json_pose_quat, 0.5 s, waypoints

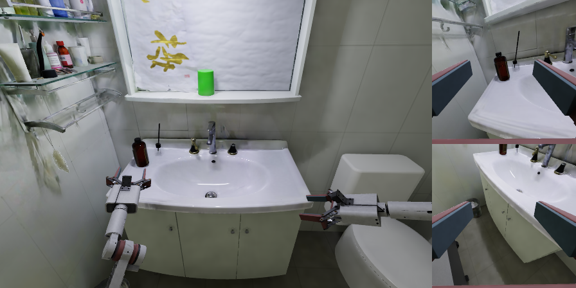R 575 -266 145, 48 74 -47, 84 -54 3, 78. L 718 320 183, 98 18 0, 18 -96 -22, 78. Base. Head 0 30. Camera 109 0 643, 87 2 -50, 1 -100 -1
{"right": {"position": [0.575, -0.266, 0.145], "rotation": [0.236, -0.748, -0.420, -0.456], "gripper": 0.078}, "left": {"position": [0.718, 0.320, 0.183], "rotation": [0.142, -0.708, 0.013, -0.692], "gripper": 0.078}, "base": [0.000, 0.000, 0.000], "head": [0.000, 0.521]}

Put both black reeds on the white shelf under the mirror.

{"right": {"rotation": [0.237, -0.748, -0.420, -0.455]}, "left": {"rotation": [0.142, -0.707, 0.013, -0.692]}, "base": [0.025, 0.001, -0.003]}
